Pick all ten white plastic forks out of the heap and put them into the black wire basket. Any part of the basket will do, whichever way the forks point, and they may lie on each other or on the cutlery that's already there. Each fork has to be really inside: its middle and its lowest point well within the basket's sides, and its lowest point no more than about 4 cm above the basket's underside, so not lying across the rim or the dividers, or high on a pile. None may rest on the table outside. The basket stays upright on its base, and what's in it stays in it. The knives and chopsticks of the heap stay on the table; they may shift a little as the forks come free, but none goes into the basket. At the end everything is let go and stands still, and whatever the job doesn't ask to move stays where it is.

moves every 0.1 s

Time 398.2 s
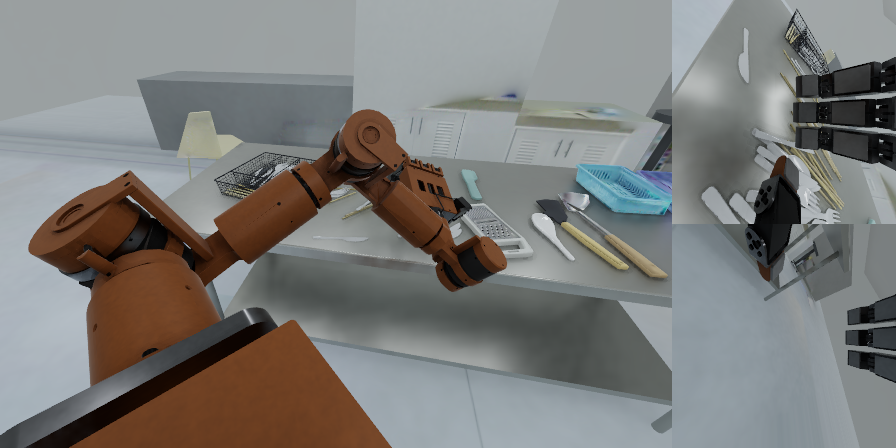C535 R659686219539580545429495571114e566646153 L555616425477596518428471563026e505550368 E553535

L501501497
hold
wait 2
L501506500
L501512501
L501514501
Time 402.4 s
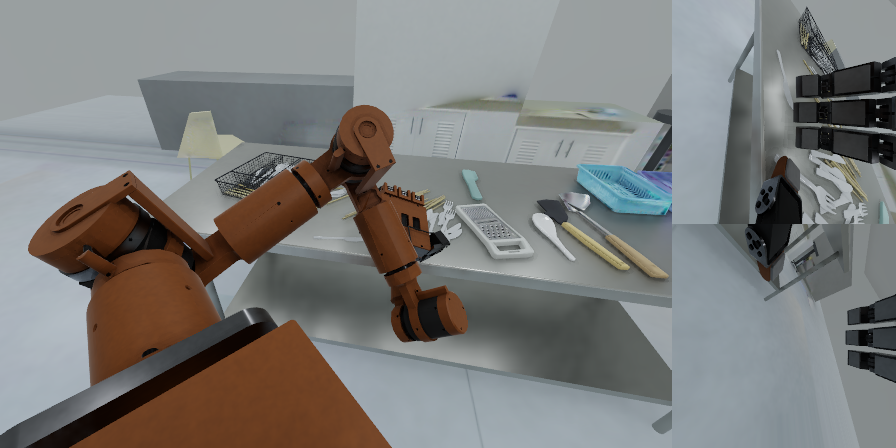C535 R659686219539580545429495571114e566646153 L539623403481596520436472571026e506550367 E553535

L512500503496498496500
L513499503497497495500
L513499504497497495500
L508500502498499497500
L508500502498499497500
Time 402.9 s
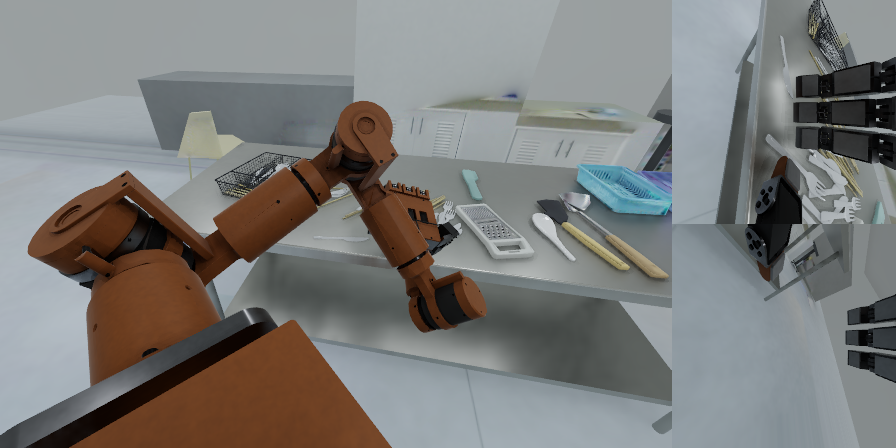C535 R659686219539580545429495571114e566646153 L546623405489598514431482570026e506549367 E553535

L512499503497498496500e502497497
L512499503497497496500e502497496
L511500503498498496500
L510500503498498497500
L509500502498498497500
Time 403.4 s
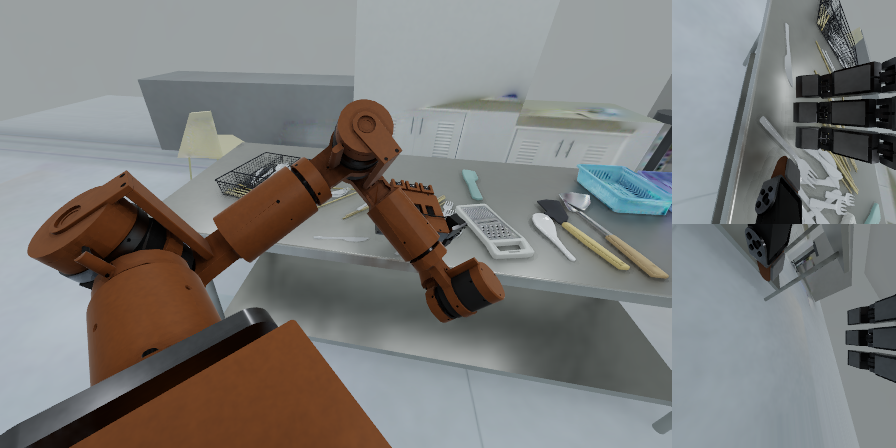C535 R659686219539580545429495571114e566646153 L552622407495599510427490567026e506548366 E553535

L506500502498499498500
L503494501
L501488500
L500486500
L500486500
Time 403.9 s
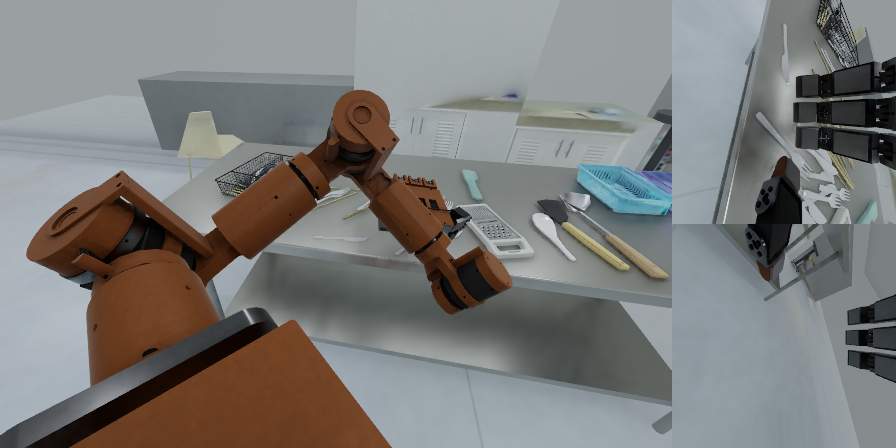C535 R659686219539580545429495571114e566646153 L553618407496600508427492568026e506545366 E553535

L500486500
L500491500
L500496500
hold
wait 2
L500506503
